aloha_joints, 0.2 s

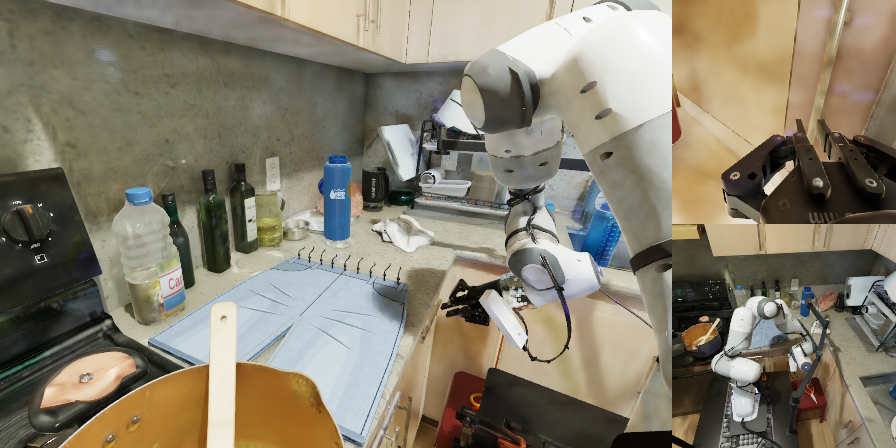R joints -24 36 -42 -138 117 115 -76, 310 -423 -81, 77 -11 -62, 63 11 77, 20. Camera 201 372 432, 47 -81 -34, -86 -51 1
[-0.418, 0.635, -0.734, -2.414, 2.041, 2.011, -1.318, 0.23]

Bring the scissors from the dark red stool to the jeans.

[-0.432, 0.740, -0.794, -2.300, 1.845, 2.066, -1.362, 0.44]
